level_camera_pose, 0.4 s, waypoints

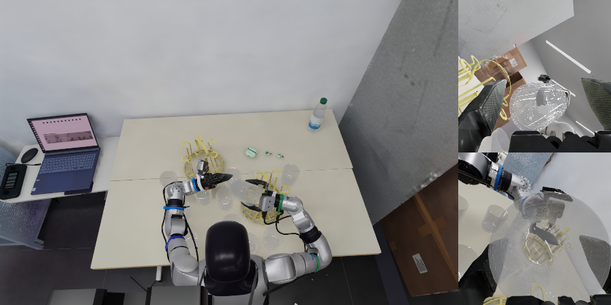R 37 873 400, -94 10 33, 19 -64 74, 77. L -34 869 468, 92 -38 11, -30 -85 -44, 81. Camera 1128, -2 83 55, 100 3 0
R509718350406510533519436574077 L492717367592462511470415456081

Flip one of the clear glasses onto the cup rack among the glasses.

R517711352409488540535426557058 L496718365588452504457417465081
